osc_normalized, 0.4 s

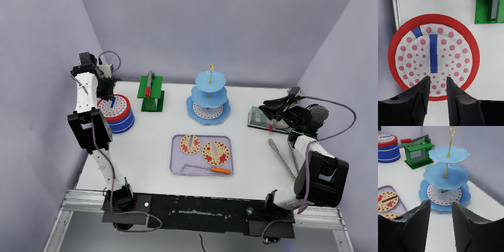R 375 -255 282, 58 81 8, 81 -58 6, 31. L 439 452 197, 50 -1 -87, 1 -100 2, 23. Camera -194 35 921, 56 3 -83, 6 -100 1

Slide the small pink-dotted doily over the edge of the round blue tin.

[0.048, -0.031, -0.034, 0.043, 0.019, -0.017, 0.32, 0.005, 0.031, -0.035, 0.013, -0.008, 0.002, 0.49]
